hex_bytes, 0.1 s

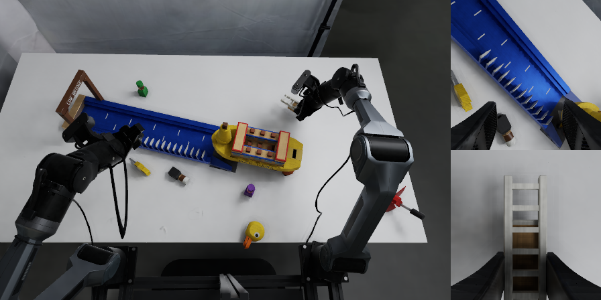R 273 794 489, -27 94 21, 61 0 79, 31. L -219 610 275, 17 77 62, 76 -50 41, 53. Camera 851, 2 92 38, 100 -2 0

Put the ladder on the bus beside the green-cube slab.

80D7F87F17F980A7F2FFF80080080080080080077B
